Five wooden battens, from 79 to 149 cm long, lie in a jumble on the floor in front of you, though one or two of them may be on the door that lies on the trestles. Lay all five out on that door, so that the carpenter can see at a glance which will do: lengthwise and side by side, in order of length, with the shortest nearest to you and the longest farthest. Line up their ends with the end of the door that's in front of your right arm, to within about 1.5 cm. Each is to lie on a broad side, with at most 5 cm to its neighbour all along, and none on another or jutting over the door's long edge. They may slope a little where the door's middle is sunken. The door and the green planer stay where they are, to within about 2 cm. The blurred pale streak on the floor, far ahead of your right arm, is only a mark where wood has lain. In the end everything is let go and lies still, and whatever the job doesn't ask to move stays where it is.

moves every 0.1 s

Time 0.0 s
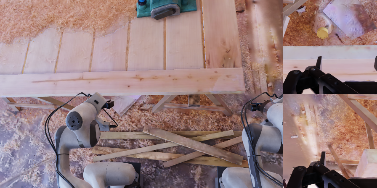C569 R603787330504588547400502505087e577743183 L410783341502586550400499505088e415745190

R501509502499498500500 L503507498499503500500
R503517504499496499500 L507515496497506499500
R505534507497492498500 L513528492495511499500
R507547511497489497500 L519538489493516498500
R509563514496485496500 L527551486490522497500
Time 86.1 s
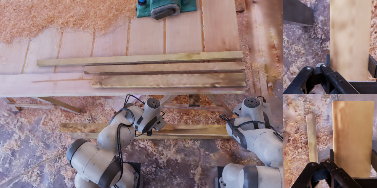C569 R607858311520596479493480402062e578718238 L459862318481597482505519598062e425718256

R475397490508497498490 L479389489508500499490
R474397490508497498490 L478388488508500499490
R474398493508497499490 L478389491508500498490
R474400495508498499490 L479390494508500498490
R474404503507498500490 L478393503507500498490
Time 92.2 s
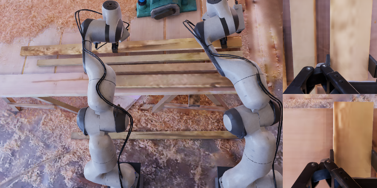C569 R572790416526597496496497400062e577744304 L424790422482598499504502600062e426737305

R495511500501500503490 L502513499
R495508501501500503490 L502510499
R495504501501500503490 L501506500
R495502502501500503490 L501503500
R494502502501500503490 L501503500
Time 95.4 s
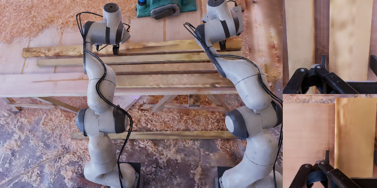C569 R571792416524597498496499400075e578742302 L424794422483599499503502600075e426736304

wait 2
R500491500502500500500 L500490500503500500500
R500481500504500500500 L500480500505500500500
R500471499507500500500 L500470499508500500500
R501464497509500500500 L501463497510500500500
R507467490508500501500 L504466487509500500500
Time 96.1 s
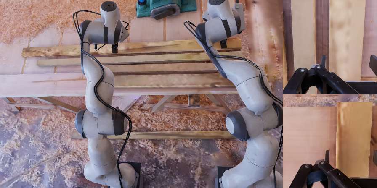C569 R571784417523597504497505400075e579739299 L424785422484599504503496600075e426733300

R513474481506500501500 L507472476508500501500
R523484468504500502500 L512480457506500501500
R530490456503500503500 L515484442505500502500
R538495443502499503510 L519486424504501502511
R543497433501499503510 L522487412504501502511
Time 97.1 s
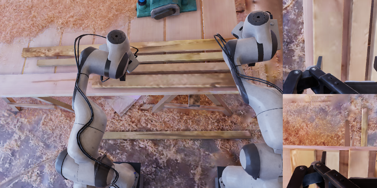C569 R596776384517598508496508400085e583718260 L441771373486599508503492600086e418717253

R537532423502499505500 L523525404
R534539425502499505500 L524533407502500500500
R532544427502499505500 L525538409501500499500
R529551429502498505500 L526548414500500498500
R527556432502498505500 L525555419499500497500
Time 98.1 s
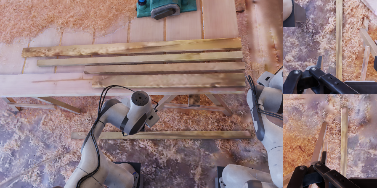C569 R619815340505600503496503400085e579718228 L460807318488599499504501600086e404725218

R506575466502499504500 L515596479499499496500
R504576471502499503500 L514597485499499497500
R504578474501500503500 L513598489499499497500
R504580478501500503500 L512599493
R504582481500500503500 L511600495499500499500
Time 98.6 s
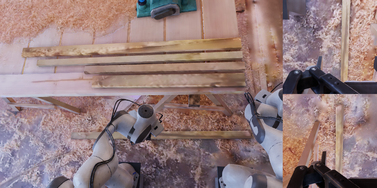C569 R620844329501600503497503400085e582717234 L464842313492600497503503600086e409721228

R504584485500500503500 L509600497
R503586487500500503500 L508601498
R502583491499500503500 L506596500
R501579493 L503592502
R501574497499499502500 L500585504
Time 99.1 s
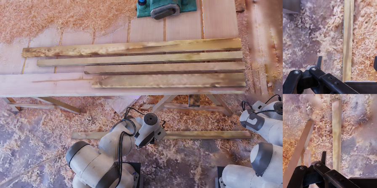C569 R620873324497600503496503400085e591719259 L464875313491600498503503600086e427718260

R501571499 L501580505
R501576501499499501500 L501584509499499500500
R500583503 L500591512
R499592504499499502500 L498599512500500501500
R498599505499500504500 L497604512
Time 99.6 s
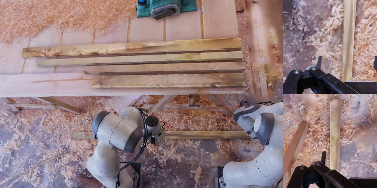C569 R620900322496600501498501400085e604734287 L462903316490599497501503600086e447735292

R496604507499501505500 L493606514501502503500
R494606509500501505500 L490606517502502503500
R491606512501501504500 L486604521502502502500
R489605515502501504500 L483601524503501502500
R488604516502501503500 L482598526503501502500
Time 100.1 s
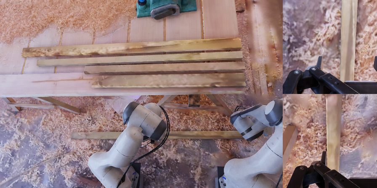C569 R618936322492600499498498400085e624768306 L456938323484599498502503600086e467769310

R489602517502501503500 L482595526503501501500
R492595515502501502500 L486589523
R495589514 L488584520502501499500
R496577512 L492573515
R496567511502501500500 L496564511502501498500
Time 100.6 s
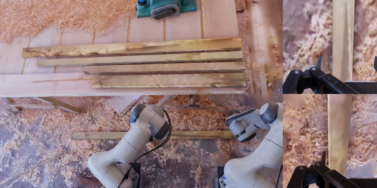C569 R616968325489599499498498400085e628799311 L449967331480598500502501600086e469799315

R496552510 L501551506501501497500
R496541509 L504541503501501497500
R496525508 L506527501501500497500
R496513507 L505515500
R495505506 L504507499
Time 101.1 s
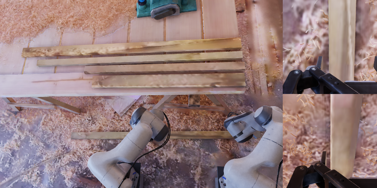C569 R617980326490600500498500400085e626813311 L449979332480598501503499600086e468812315

R495501505 L504502498
R494500503 L504500497
R494500501 L503500497
R494500500 L502500496
R495500500 L502500497
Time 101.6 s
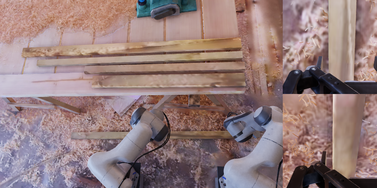C569 R616980327490599500498500400085e626813311 L450980332481598501502499600086e468812315

R497499500 L501500498
R498499500 L500499498
L499499498
L499499499
L499499499
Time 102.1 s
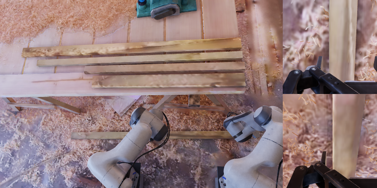C569 R615980327489599500497500400085e626813311 L450980332482598501502499600086e467813315

hold
hold
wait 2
R500506500 L500505499
R500512501 L500512499
R500523501 L500523498
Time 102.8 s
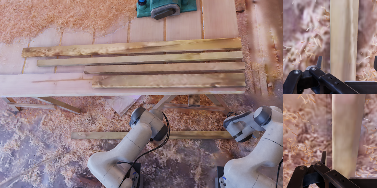C569 R615981327489599500497500400085e626814311 L450981331482598501502500600086e467814315

R501533502 L501532500
R502539502 L501539502
R504541501 L501542503
R505538501 L500539504
R506534501 L500535505
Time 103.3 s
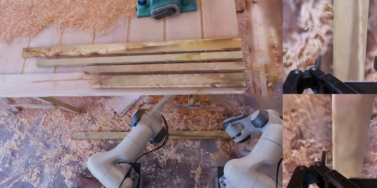C569 R614992327487599500496500400085e624824309 L450991330484599501502499600086e465823314

R506528502 L500529505
R505522502 L501523506
R505516502 L501517505
R505511502 L500512505
R505507501 L500508504
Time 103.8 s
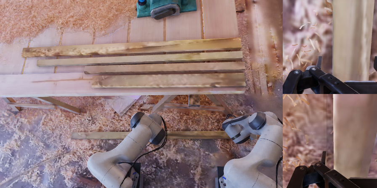C569 R614997328487599501496500400085e623829307 L450996330484599502502499600086e463828313

R504506500 L499507503
R504505499500498498460 L499506503499500502460
R504505499500498498460 L499506502499500502460
R503504499500498499460 L499505502499500501460
R502503499500499499460 L499504501499500501460
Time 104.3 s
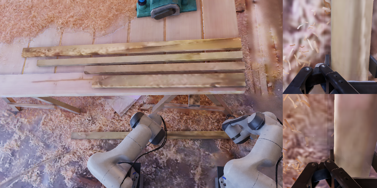C569 R615998328488599501497500400061e622830307 L450997331483599501502499600063e462829313

R501502500500500499460 L499502500499500500460
R501498500500500500460 L499502499499500501460
R501498500500500500460 L499502499499500501460
R501498500500500500460 L499502499499500501460
L499502499
L499502499
L499502499
L499502499
R501493500 L499496499
R501487500 L499490499
R501476500 L499479499
R501464500 L499468499
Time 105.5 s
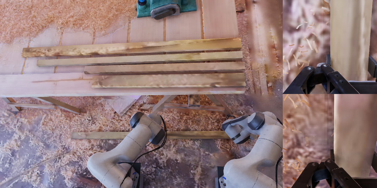C569 R615997328488599501498500400061e622828308 L450997332483599501502500600061e462828313

R501452499 L499455498
R500443497 L499444496
R500433492 L499432492
R500427488499500500490 L499424487499501500490
R500417482e516419505 L499413482498501501490
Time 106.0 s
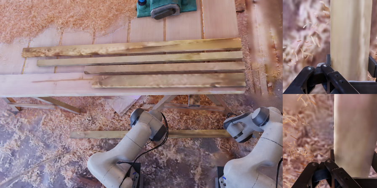C569 R616982328489599500498500400061e625814311 L451984332483599500502500600061e465816316

R500410478498500500490 L499404478
R501400472497500501490 L500394474497501501490
R501392469497500500490 L500386470497501501490e508387489
R500387468497500501490 L499381469497501500490
R499384466497500501490 L498378467496501500490
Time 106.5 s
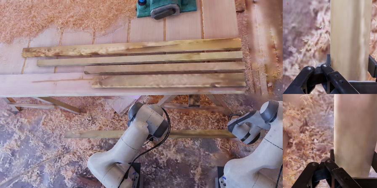C569 R617953321490599497497497400061e626785310 L452956326483599497503503600061e467788315

R498384466496500501490 L497378467496501500490
R496385467496500501490 L495378467496500501490
R494388470497500501490 L494382468496500501490
R493391471497500501490 L492385470497500500490
R491395474 L491391472497500500490e429389438
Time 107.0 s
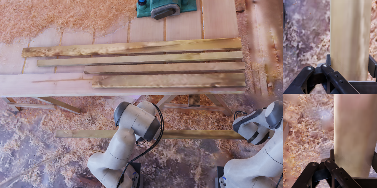C569 R617920314489599492496492400061e618750298 L451921320481598493504508600061e458752305

R490399476498499500490 L489395474e418398430
R489403479 L489400477499500499490
R489406483500499499490 L489403479500499498490
R489408484 L489407479500499499490
R489410484501499498490 L489409480
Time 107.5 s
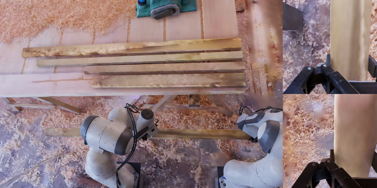C569 R613890309486598488495487401061e599725272 L448891317482597487504514599061e433725283

R489411485501499497490 L488410481
R489411486502499497490 L489411482
R488410487503499497490 L488410485504500499490
R487410488503499497490 L487409488504500498490
R487408490504499496490 L487407490505500498490
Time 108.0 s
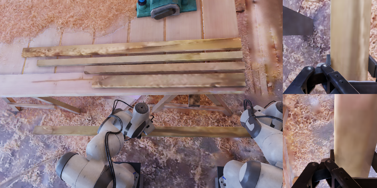C569 R609859308485598486495485401061e578717238 L443861314480597485504516599061e418717246

R486406492505499496490 L487406493506500497490
R486404498506499496490e458532406 L487404498507500497490
R486403502506499496490e469533422 L487402502507500497490
R484404507507499497490 L485402507508500497490
R482406511508499498490 L483403512508500497490
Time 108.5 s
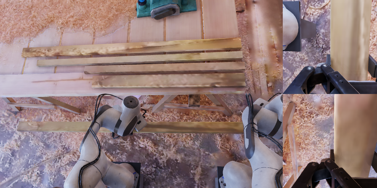C569 R603825308488599489495489401061e564726211 L437827315481598489504512599061e405725218

R479410517508499499490 L480406519509500498490
R477413522508500499490 L478408524509500498490
R475419530508500500490 L477415532508500499490
R474425536507500501490e509493509 L476420538508500500490
R474434545507499501490e512486521 L475428546507500500490
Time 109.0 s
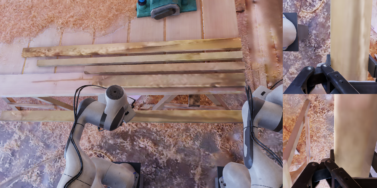C569 R596793317491600499495498400061e564729205 L430796324484599498505502600061e402728213

R473440552506499501490 L475434552507500501490
R472448562506499502490 L474442561506500501490
R472453569505499502490 L474447567506500501490
R472459579505499502490 L474453576506500501490
R471463587506499502490 L473458584506500502490
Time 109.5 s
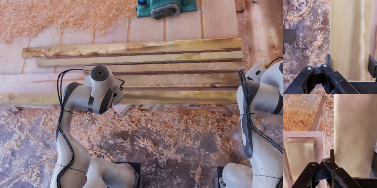C569 R588774336492599507495506400061e569723216 L422777344485599506505495600061e405723224

R471469595507499502490 L473464593507500502490
R471473600507499503490 L473468599508500502490
R471478603507499503490 L473473602508500502490
R471481605507498502490 L474476603508499502490
R473485606507499502490 L475480604508499502490
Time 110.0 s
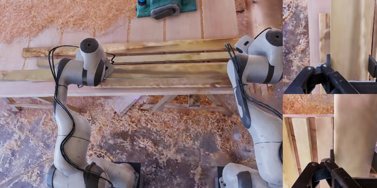C569 R579766368492599514495514401061e576717241 L413769376485598513505487599061e412717249

R473487606508499502490 L476484604508500501490
R474492606508499502490 L477488605508500501490
R474495606507499502490 L477491604508500501490
R475500603507498502490 L478494600508499501490
R476503600507498503490 L479496596508499502490
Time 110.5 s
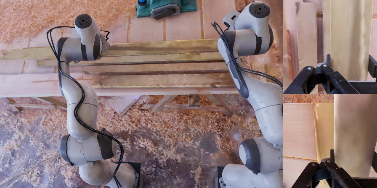C569 R572766402493598520495520402061e584722270 L406770410486597519505481598061e419721278

R478507592506498503490 L481499589507499502490
R479509586506498503490 L483500583506500502490
R482511576505499503490 L485504574505500502490
R484513567503499503490 L487507565504500502490
R487516554502498503490 L491509552503500502490
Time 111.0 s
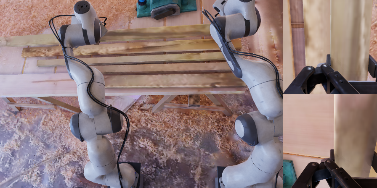C569 R566773427494597523495523403061e585736295 L400777435487596523504478597061e421734302

R490518546501498503490 L493510544502500503490
R493518534501499503490 L496510532501500503490
R495517525500499503490 L499509525
R497512517500499503490 L501505517
R498507511501499503490 L502501511501500502490
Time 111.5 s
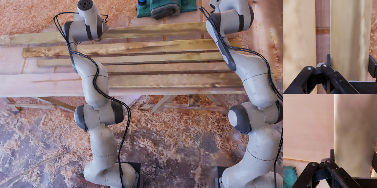C569 R564782437493597521495521402061e583748308 L398786444485597521504480598061e420745313

R499501508501499503490 L503493507
R500497506502499503490 L504488505
R500494505502499503490 L504486504
R500494505502499502490 L504486503
R500495505502499502490 L504487503
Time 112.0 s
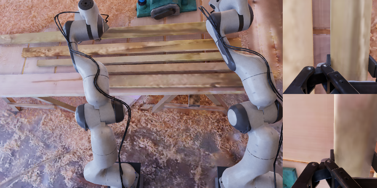C569 R564783438493597522495521402061e583750309 L398786445485597521504480598061e420746314

R500496504502499502490 L504489503
R500498504 L503492502
R499500503 L503496501
R498501503 L502498501
R498502502 L502500501
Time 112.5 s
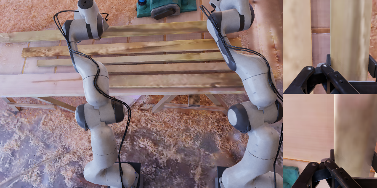C569 R564782438492597523495522403061e583750309 L399784446485596522505478598061e420746314

R498501502
R498500501
R498499500
R497498499
R497498499
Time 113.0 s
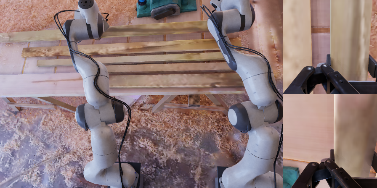C569 R565783439491597523495522403061e583750309 L399783446484596522504478598061e420746315

R497498499
R497498499
R495502498498499500490 L499505499499500500490
R493507497497499500490 L497509498497500500490
R491512496496499500490 L495514497497500500490
R490517495496499500490 L493518496497500499490
R490517494497499500490 L494519496
R491517494 L494518496
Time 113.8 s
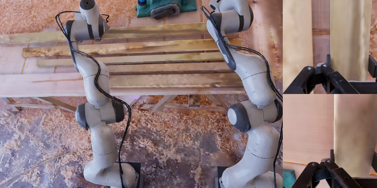C569 R563787439490597520495520402061e583751310 L398788446483597520504481598061e420747315

R492513495 L496514497
R494510494 L498512497
R496505493 L499507496
R497501492 L500504496
R497499492 L501502495
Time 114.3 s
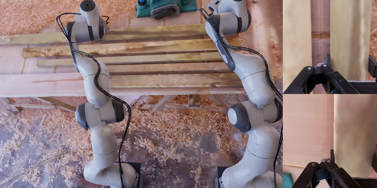C569 R562791439490597520495520402061e583751309 L396791446483597520504481598061e420747315

R498498492 L501502495
R498498492499500499514 L501502495499501498514
R498498492499500499512 L501502495499501498512
R498498492499500499512 L501502495499500498512
R501499494499500499505 L500503495499500498506
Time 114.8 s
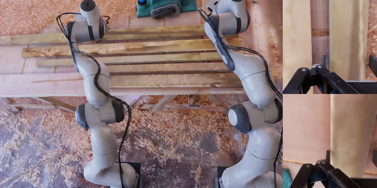C569 R560790438489597520496520402073e583749308 L398790446483597520505481598073e421747315

R506501497 L497504496
R507503500 L496505497
R508504501 L496504499
R506503501 L496503500
R504502502 L496501500
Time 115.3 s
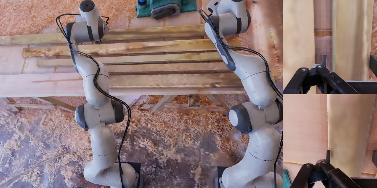C569 R561790437489598519496519402072e584748307 L398791445485597519505481598073e420746314

R503502501 L496501500
R503502501 L497501500
R502502501 L497501500
R502502501 L497501500
R502502501 L497501500
R502502501 L497501500
R502502501 L497501500
R502502501 L497501500
R502502501 L498501500
R502502501
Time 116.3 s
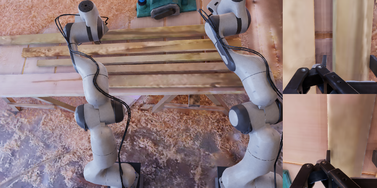C569 R561790437489598519496519402072e584748307 L396791445485597519504481598073e420746314

R502502501
R502502501
R502502501
R502502501
R502502501
R502493501501500499500 L501492500
R502484501503500499500 L501483500
R500469500505500500500 L501468500503500501500
R496455499508500501500 L501455500506500501500
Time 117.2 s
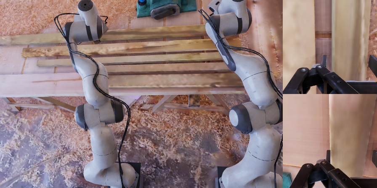C569 R563788438492597521495521402072e584748307 L396788445484597520504480598073e420746314

R493449493507499501500 L501452495505500501500
R492449487505499501500 L502454489504500500500
R491457473499499501500 L502460475499500500500
R491464460494499502500 L502465464495500500500
R490465445493499502500 L502467450495500500500
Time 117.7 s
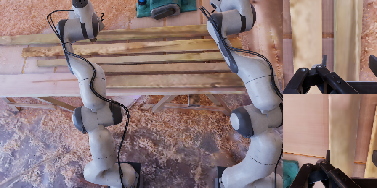C569 R564774432493597523495523403072e584742301 L395775439484596521504480598073e419741309

R488463435494498503500 L503466440
R488462424496498503500 L504466429
R489462415497498502500 L507467420
R490465410 L508468416
R490467409 L509471415
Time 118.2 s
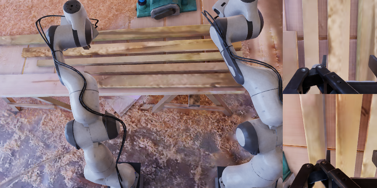C569 R562761410491598519494519402072e584728283 L393762417482597518505483598073e419727290

R490471413 L509475420
R491474418 L509478424
R491478428501497501500 L509482434
R492481436501497502500 L510485442
R492484448501496502500 L510488454
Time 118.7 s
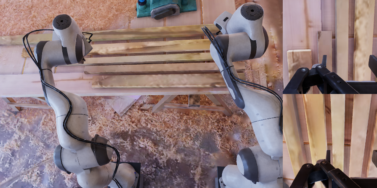C569 R561753386493598519492518402072e580718259 L392753394484597518506483598073e415718267

R491485458501496502500 L509489463
R490488471501496502500 L508493476
R489491481501495503500 L508495485
R488492488501495503500 L507497492
R488492492501495503500 L507497496
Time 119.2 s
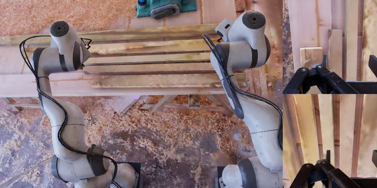C569 R562752379494598519492518402072e578717251 L392752387485597518506483598073e413717259

R488491494501495503500 L506496497
R487490495501495503500 L505495498
R489490495501496503500 L505494498
R492492496501497502500 L503496498
R496495498 L501498498
